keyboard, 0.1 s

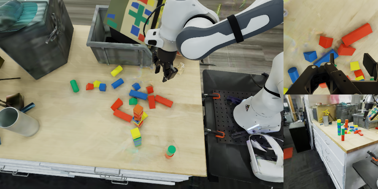R 82 677 440, -8 98 -16, 52 -9 -85, 54. Camera 824, 0 89 46, 100 0 0

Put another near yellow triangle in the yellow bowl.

> a7 f3 s12 q2 j1 x1
